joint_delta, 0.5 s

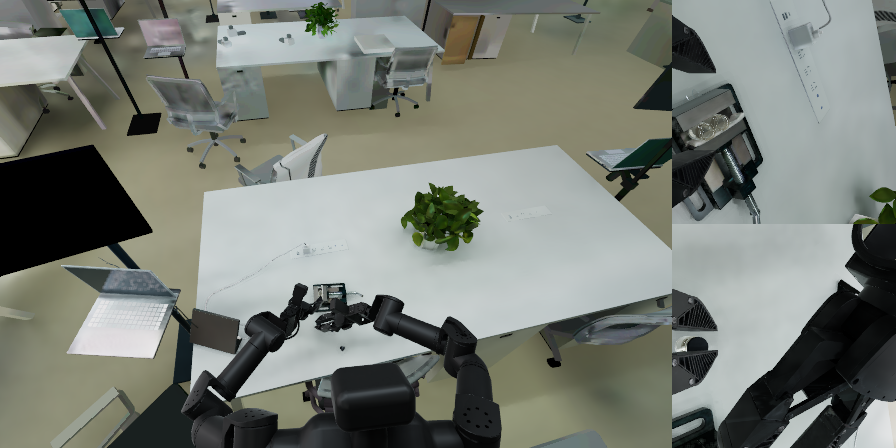R joints -57 -26 83 -79 -40 19 29, 469 109 58, 8 76 -65, 100 -10 0, 19. L joints -26 40 -39 -102 52 38 14, 576 137 101, 74 -35 -57, -42 -91 0, 71. Camera -50 78 1301, 65 -3 -76, -3 -100 2

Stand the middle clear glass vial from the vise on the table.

R499499497499500496499495 L500500500500500500500501
